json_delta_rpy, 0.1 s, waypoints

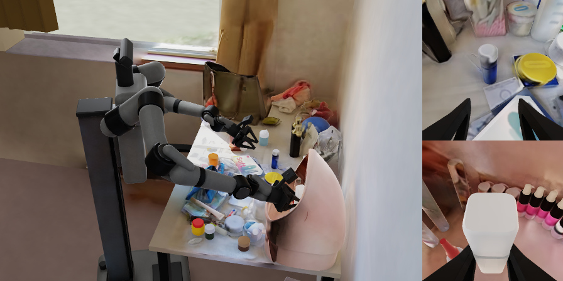R 558 -376 210, 89 11 -43, 13 -99 0, 29. L 512 116 113, 78 -38 -49, -45 -89 -1, 48. Camera 97 -1530 1287, 11 82 -56, 99 -13 0

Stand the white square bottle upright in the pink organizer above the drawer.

{"right": {"position": {"x": 12.9, "y": -0.4, "z": -4.5}, "rotation": {"roll": 0.2, "pitch": -0.4, "yaw": 0.2}, "grip": 0.20}, "left": {"position": {"x": -0.1, "y": 0.2, "z": -16.1}, "rotation": {"roll": 0.2, "pitch": 1.3, "yaw": -0.6}}}
